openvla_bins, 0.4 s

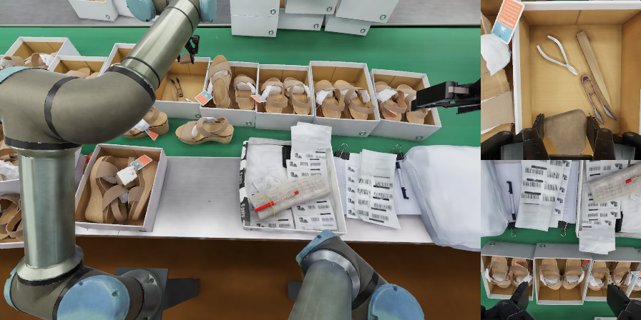R 385 -105 443, 2 -1 100, -100 -4 2, 87. L -214 -396 879, 1 46 89, -100 -8 6, 50. Camera 757, -1 -46 -89

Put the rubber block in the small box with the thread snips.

128 128 128 128 128 128 254 126 153 204 127 127 127 30
